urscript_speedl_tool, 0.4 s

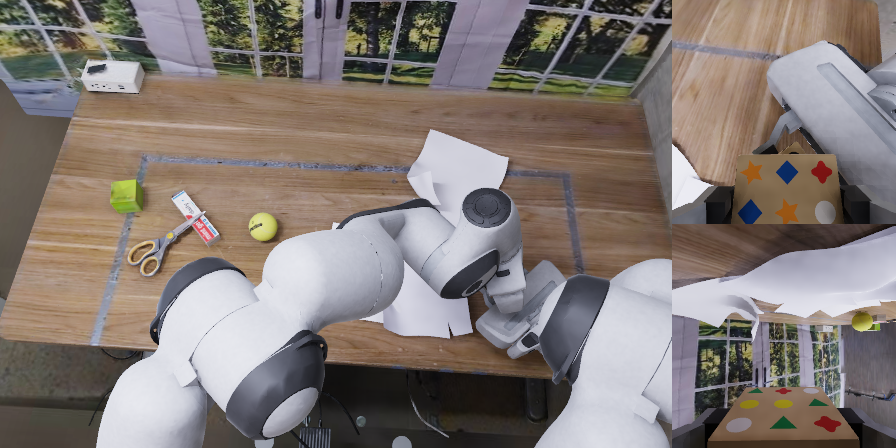R 320 1002 369, -64 0 76, -76 -1 -64, 55. L 317 958 374, 34 94 3, 11 0 -99, 55. Camera 1128, 0 90 44, 100 0 0

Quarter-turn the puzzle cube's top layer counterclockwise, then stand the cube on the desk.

speedl(in_tool([0.000, 0.000, 0.000, 0.00, 0.00, 0.00]), a=5) # right
rq_move(100) # right
speedl(in_tool([0.000, -0.001, 0.001, 0.29, 0.00, -0.80]), a=5) # left
rq_move(101) # left
